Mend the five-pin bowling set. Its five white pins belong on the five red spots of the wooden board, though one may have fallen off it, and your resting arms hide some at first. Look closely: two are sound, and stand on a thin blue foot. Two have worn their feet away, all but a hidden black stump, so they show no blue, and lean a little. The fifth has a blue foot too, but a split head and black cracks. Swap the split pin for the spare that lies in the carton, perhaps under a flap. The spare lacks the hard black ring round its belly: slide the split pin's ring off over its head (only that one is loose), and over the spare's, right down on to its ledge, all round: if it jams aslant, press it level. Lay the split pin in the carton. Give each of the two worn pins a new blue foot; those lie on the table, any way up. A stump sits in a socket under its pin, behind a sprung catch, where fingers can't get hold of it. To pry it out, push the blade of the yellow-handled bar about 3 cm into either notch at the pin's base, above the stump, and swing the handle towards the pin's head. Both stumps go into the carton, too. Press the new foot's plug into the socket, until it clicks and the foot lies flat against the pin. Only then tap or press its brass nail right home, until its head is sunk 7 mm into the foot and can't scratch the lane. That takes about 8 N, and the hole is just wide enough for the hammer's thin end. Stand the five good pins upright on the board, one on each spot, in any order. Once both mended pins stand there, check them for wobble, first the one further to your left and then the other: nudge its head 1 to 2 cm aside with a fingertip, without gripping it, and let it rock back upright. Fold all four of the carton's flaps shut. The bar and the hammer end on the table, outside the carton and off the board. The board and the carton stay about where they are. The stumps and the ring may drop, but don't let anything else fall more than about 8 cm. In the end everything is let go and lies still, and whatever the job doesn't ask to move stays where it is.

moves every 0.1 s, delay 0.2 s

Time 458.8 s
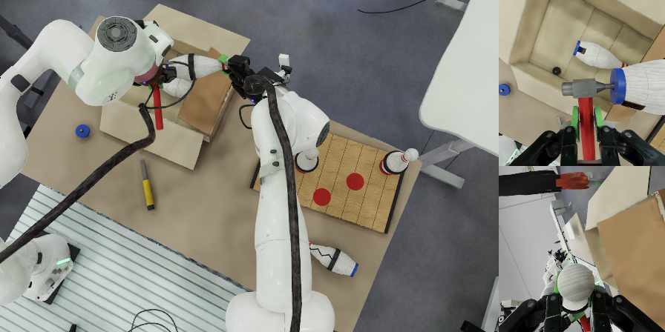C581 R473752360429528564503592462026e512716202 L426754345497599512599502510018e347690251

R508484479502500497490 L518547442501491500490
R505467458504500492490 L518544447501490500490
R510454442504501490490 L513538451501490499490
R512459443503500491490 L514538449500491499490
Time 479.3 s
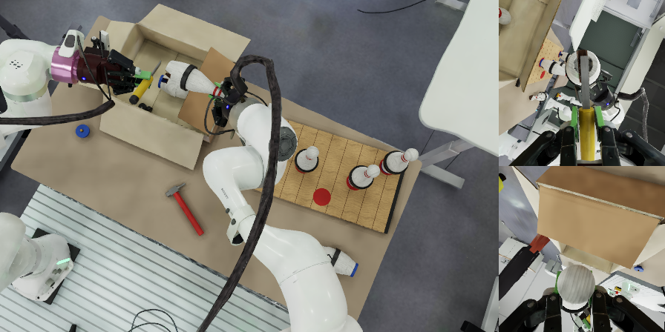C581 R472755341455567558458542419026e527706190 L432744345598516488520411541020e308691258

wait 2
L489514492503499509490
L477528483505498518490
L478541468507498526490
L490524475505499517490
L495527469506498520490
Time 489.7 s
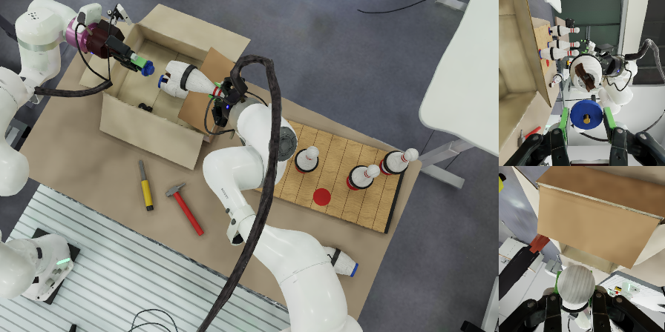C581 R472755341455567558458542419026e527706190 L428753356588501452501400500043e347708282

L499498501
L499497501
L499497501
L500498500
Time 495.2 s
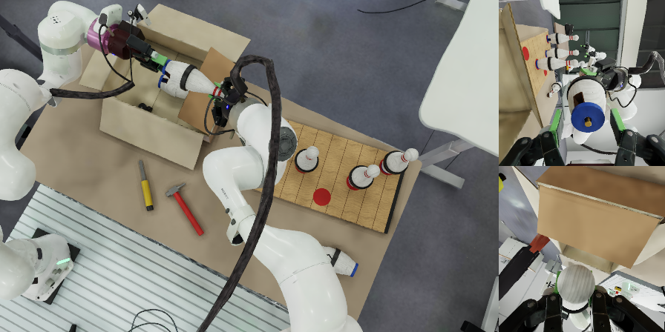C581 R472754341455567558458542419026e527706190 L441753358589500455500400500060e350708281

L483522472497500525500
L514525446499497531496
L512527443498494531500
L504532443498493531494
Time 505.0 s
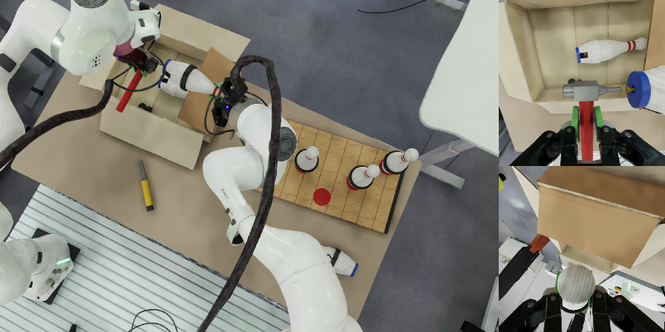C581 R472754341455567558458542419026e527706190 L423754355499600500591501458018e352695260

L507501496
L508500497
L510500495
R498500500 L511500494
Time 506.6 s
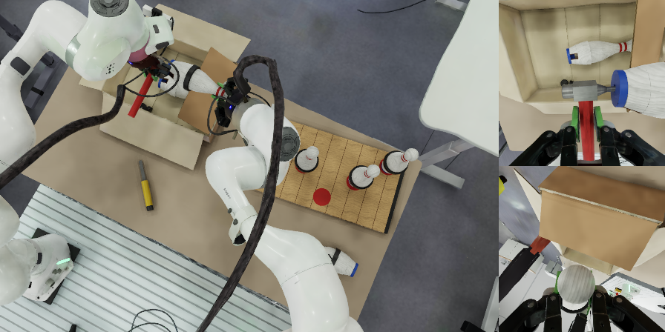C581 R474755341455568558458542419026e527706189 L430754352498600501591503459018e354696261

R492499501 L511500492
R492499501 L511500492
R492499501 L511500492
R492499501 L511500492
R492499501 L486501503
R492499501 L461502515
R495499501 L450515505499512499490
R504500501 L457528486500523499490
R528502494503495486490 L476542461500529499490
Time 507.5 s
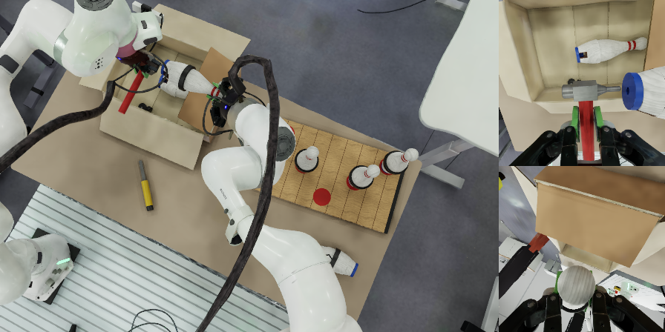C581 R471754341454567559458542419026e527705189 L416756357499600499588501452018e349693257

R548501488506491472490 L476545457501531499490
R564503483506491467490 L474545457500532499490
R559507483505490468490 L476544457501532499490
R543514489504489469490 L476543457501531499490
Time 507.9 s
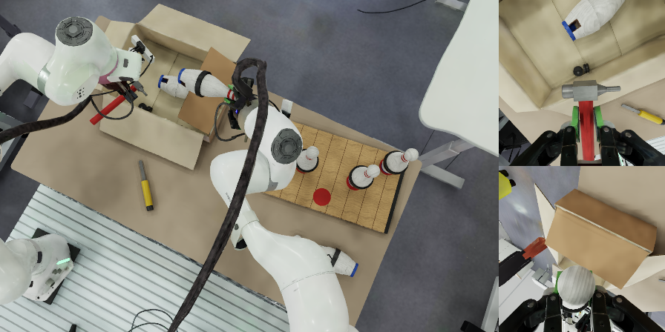C581 R489754338472575560484558420026e526702185 L406774340499600499557500418018e337687245

R534512493503490468490 L476544457501531499490
R523511494502489468490 L475544457500531499490
R525512493500489468490 L476544458500531499490
R529514494498490468490 L477542461501532499490
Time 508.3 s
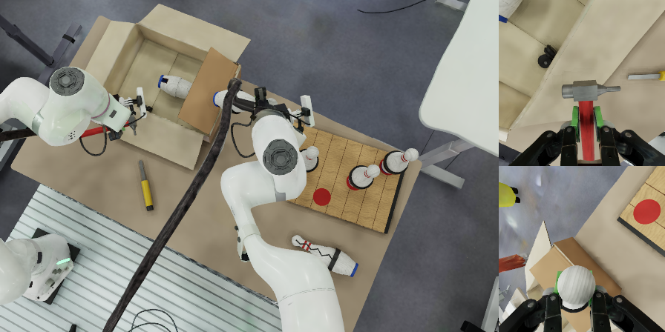C581 R504759334498580560527559424026e522698180 L397792322499600499512499401018e327684235

R528515495498490468490 L479540462501532499490
R526515494497490468490 L486531474501519499490
R527515493495490468490 L492524486500506499490
R525512494494492472490 L498515497
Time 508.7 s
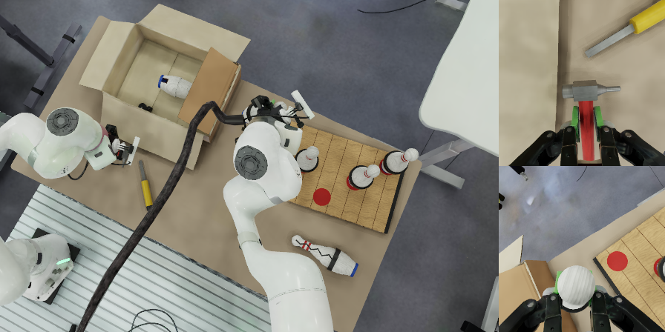C581 R515766331525577559563534430026e518697179 L388809307500600500472499404018e321684230

R520509496495493476490 L500513498
R515507497496495483490 L501509500
R512505498498497489490 L500507499
R506501499499499495490 L500503499500500500524
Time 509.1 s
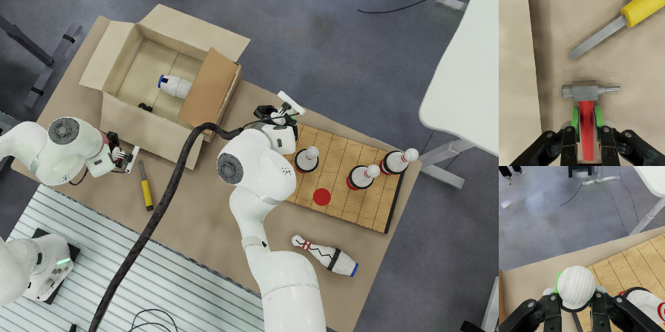C581 R523771329544569557577504436026e516697180 L388814306500600500471500404018e321684231

R503499499 L500501499500500500524
L500501499500500500524
R502499499 L500501498500500500516
R502500499 L500501498500500500508
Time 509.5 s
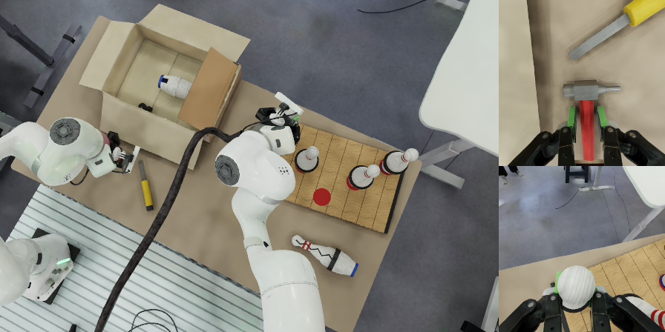C581 R524771329546568557578500437026e516697181 L388814306500600500471500404034e322684232

hold
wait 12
R500504500
R500507500
R500509501
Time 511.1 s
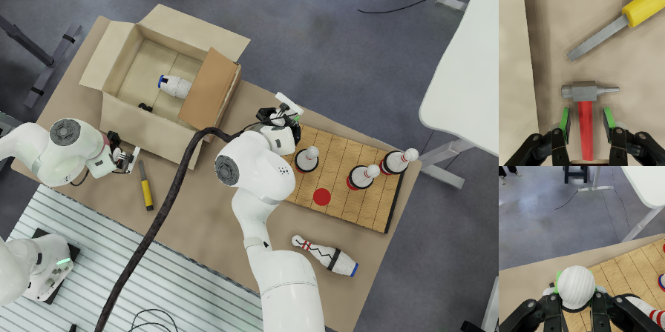C581 R525771329547568557578500437026e516697181 L388815306500600500471500404042e322684232

R500508502
R500508502499500500490
R500508501
R500506501
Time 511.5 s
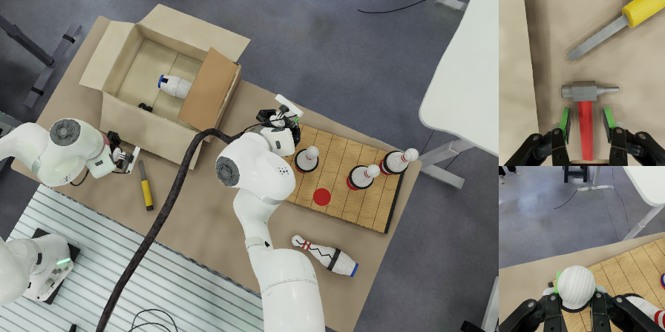C581 R525775329547568557578499437026e516698181 L388815306500600500471500404042e322684231

R500505501499500500530
R500505501499500500530
R500505501499500500530
R500503501500499500522
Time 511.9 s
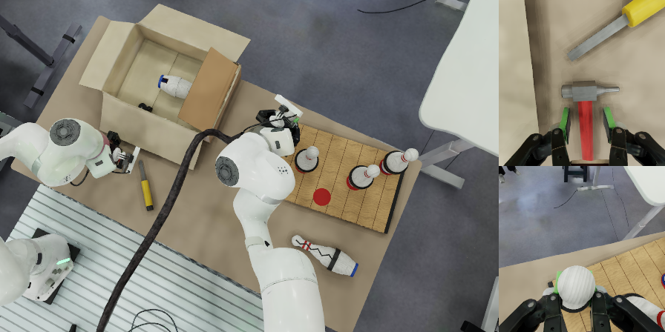C581 R525775329547568556578499437034e516698182 L388815306500600500471500404042e322684231

R500502501500500501513
R500502501500500501505
hold
hold
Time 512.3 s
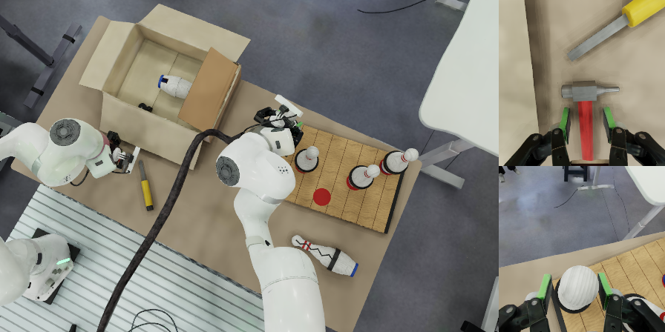C581 R525776329547568556578499437057e516698182 L388815306500600500471500404042e322684231

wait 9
R486485479
R473470459
R478476447489495493500
R494497452479490487500
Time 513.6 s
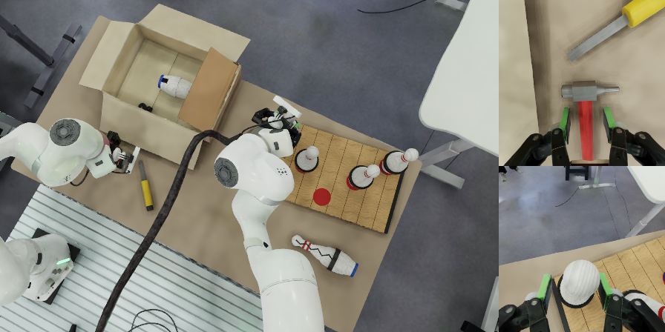C581 R519770323545568557578500438057e514696178 L388815306500600500471500404042e322684231

R505517463473487488500
R509516462473485487500
R508514457473485488500
R506514457473485489500
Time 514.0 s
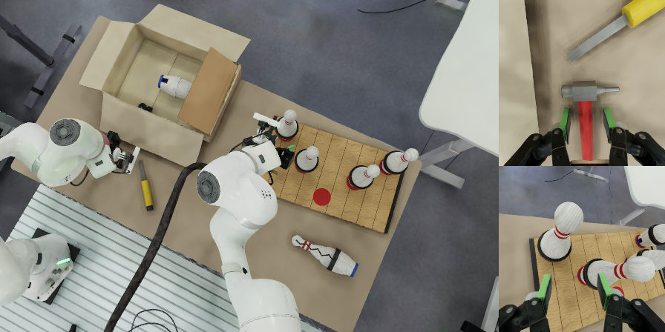C581 R519773305550576540585464461057e508690167 L388815306500600500471500404042e322684231

R508516459473485491495
R509515459473485492495
R508515458472484493495
R507514458472484494500
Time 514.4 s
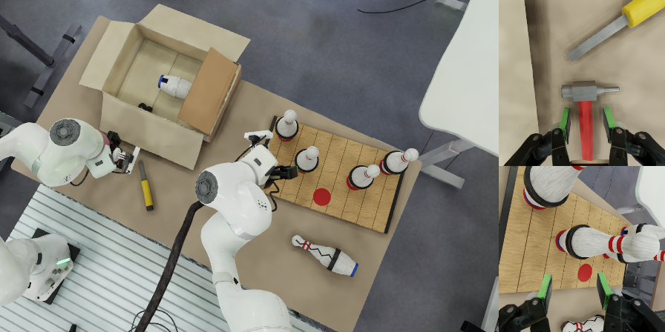C581 R522780287555581520583444501052e506689162 L388815306500600500471500404042e322684231

R507514459472484495500
R508514459472484496500
R507515459471484498500
R507514459471484499500
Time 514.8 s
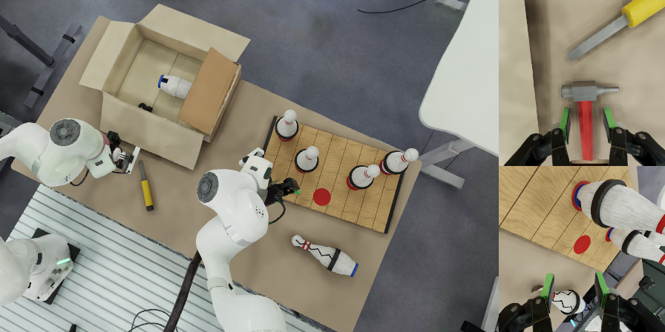C581 R525787270559581499572448546051e505688161 L388815306500600500471500404042e322684231

R507514460471485500500
R507515460471485501500
R507513465475487502500
R507511469479489503500
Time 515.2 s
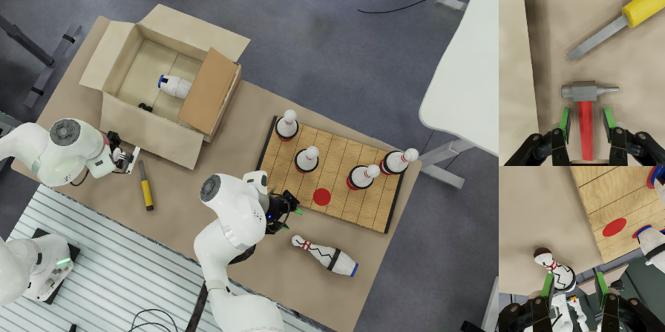C581 R528794253561576479556477579051e505688161 L388815306500600500471500404042e322684231

R505507479485493502496
R504504486490496501500
R502501494496498500500
R501499497
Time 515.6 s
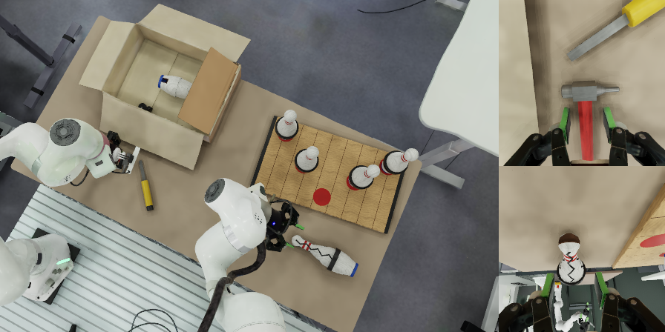C581 R530797243561572468546500589047e506688162 L388815306500600500471500404042e322684231

hold
hold
hold
hold
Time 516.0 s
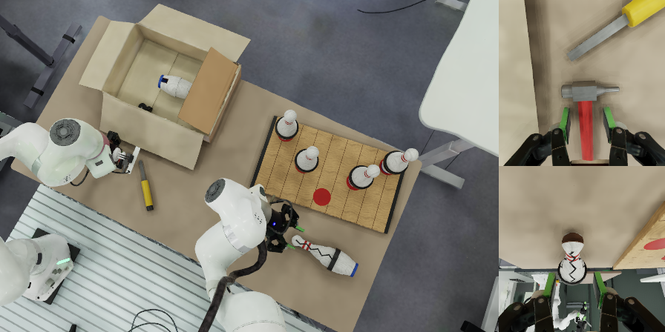C581 R530797243562572468546500589047e506688162 L388815306500600500471500404042e322684231

hold
hold
hold
R508512495
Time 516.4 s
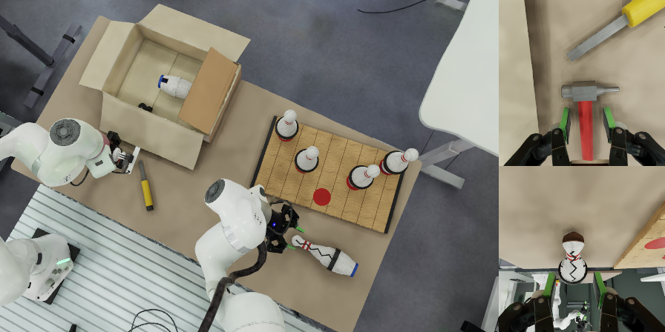C581 R530797242562572468546500589047e506688162 L388815306500600500471500404042e322684231

R515521491
R517525489
R511516494
R507511496
R508511497
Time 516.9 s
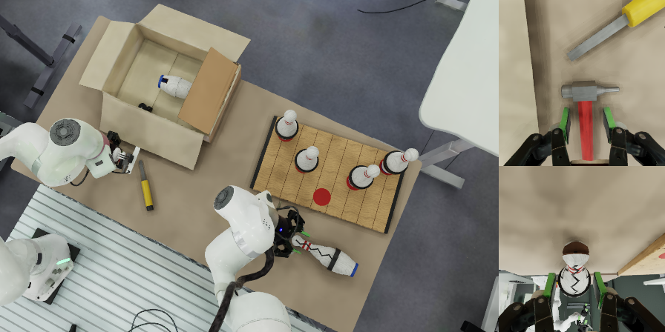C581 R535805238562572468546500589047e507689162 L388815306500600500471500404042e322684231

R508512497
R505507499
R503505499
R503505499
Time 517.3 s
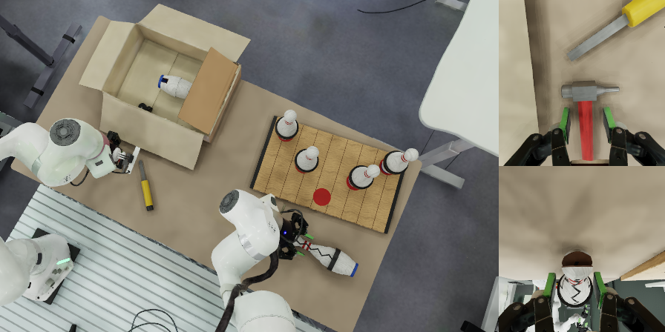C581 R538809237562572468546500589047e508689163 L388815306500600500471500404042e322684231

R504507498
R504507499
R504506499
R504506499
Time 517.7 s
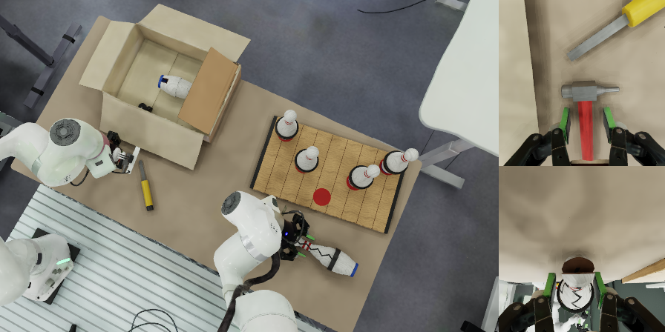C581 R539811236562572468546500589047e508689164 L388815306500600500471500404042e322684231

R503504500499500500460
R501502501499500500460
R500500501500500500460
R500499501500500500466
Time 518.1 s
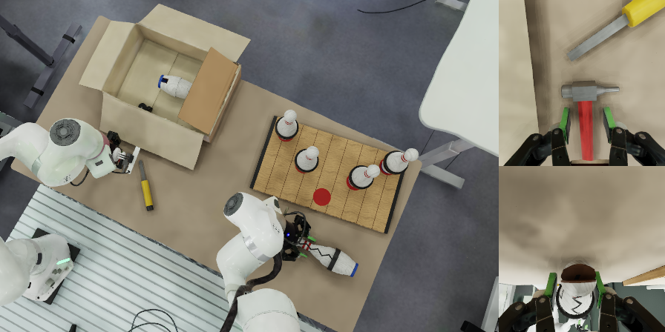C581 R540813236562572468546500589035e509689165 L388815306500600500471500404042e322684231

R500499500500500500474
R500499500500500500474
R500499500500500500474
hold
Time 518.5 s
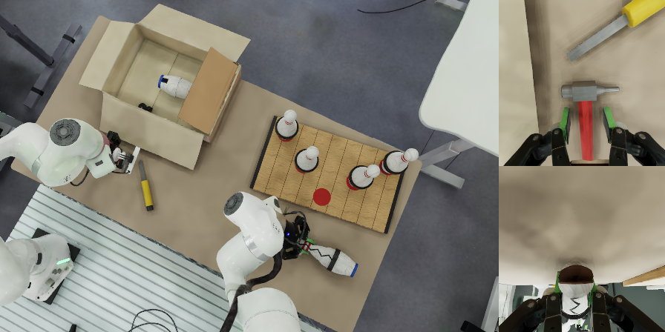C581 R540813236562572468546500589026e507689162 L388815306500600500471500404042e322684231

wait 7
R500472500
R500444500
R493438506507505500490
R486457511513509502490
R484483517520513504490
R486487520525517505490
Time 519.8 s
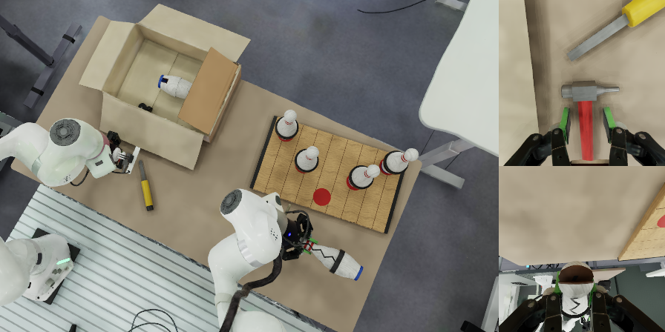C581 R537791239559575471552492585026e502686151 L388815306500600500471500404042e322684231

R483489519526519506490 L501485500
R481491520525520507490 L503469500
R481492522524520508490 L512461500499500498500
R481492521523520509490 L519467500499500497500
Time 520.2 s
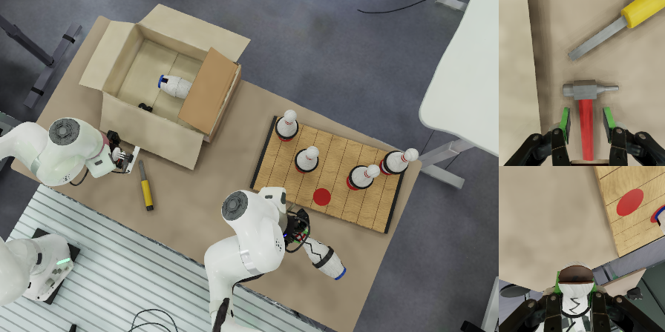C581 R530786248546588487575469559026e499686143 L389809306500600500471500404042e320684230

R481491520522521510490 L527475500498500496507
R481491521521522511490 L528474500498500496507
R481491522520522513490 L528473500498500496509
R481491522520522514490 L527474500499500496500
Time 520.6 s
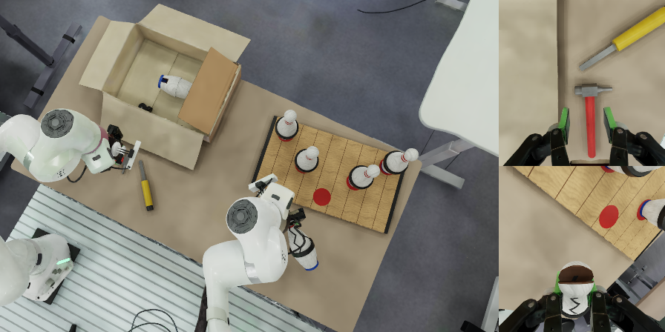C581 R522781257532595505592468521026e497686138 L398795306506600498471500404050e317684227

R481491522519522515490 L528476500498500496506
R480491521517522515490 L528475501498500496500
R480491522516522517490 L528475502498500496508
R480489522516522518490 L528474501499500496500
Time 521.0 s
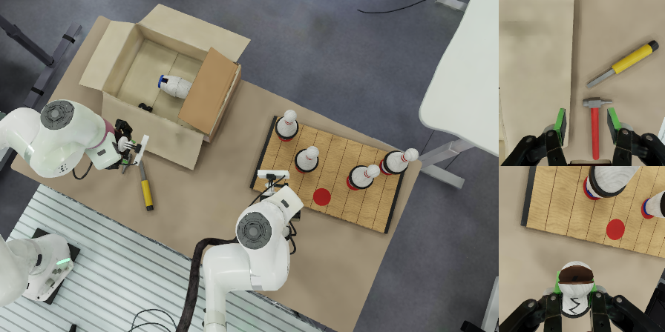C581 R513777266516596524598489482026e496686135 L409784306513599496471500404057e318684228

R480489521515522520490 L528475500498500496507
R480490521513521521490 L528475501498499496500
R480490522512521522490 L528475502498499496506
R481490524512521523490 L528474501499500496500
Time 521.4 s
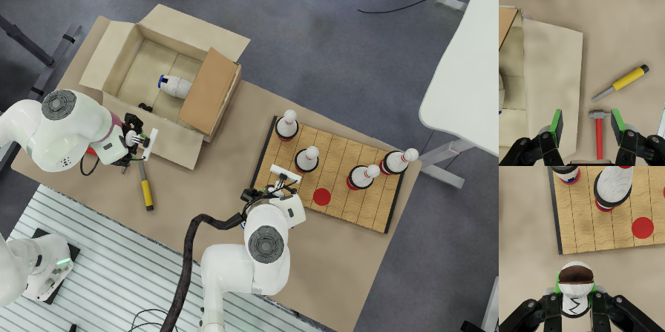C581 R505772275499591541585523452026e497686134 L421772306520598494471500404065e321684230

R480490524511520524490 L529474500498500496506
R481489523510519525490 L528475501498500496500
R481489523509518526490 L528475502498500496507
R480488523508517527490 L528474502499500496500
